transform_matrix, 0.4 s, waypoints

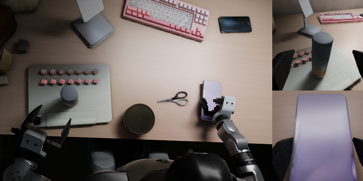R 266 -301 33, 73 -6 -68, -8 -100 1, 79. L 164 279 204, 89 -37 -26, -37 -93 5, 82. Camera 131 208 884, 17 -22 -96, 4 -97 23
right matrix: 0.678 -0.079 0.731 0.266 -0.048 -0.997 -0.064 -0.301 0.733 0.009 -0.680 0.033; gripper: 0.079
left matrix: 0.257 -0.373 0.892 0.164 -0.051 -0.927 -0.372 0.279 0.965 0.050 -0.257 0.204; gripper: 0.082

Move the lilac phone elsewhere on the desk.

right matrix: 0.579 -0.521 0.628 0.237 -0.348 -0.854 -0.388 -0.407 0.738 0.006 -0.675 0.045; gripper: 0.060
left matrix: 0.257 -0.373 0.892 0.164 -0.051 -0.927 -0.373 0.279 0.965 0.050 -0.257 0.204
